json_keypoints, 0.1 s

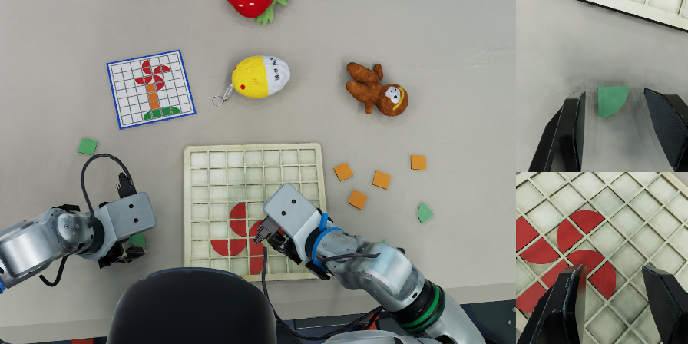R 220 -115 40, 54 38 -75, 68 -73 11, 44. L 221 95 23, 16 -45 -88, -96 -26 -4, 44. Camera 1 1 850, 34 -11 -93, -11 -99 7
{"right": {"points": [155.1, -160.9, 130.1, 198.2, -91.4, 36.6, 241.5, -138.1, 43.8]}, "left": {"points": [202.4, 149.4, 127.8, 190.7, 86.6, 21.4, 252.2, 103.1, 24.0]}}

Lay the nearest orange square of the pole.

{"right": {"points": [172.1, -212.0, 134.3, 208.2, -139.6, 39.9, 255.4, -183.7, 46.4]}, "left": {"points": [202.5, 149.4, 127.9, 190.8, 86.5, 21.4, 252.2, 102.9, 24.0]}}
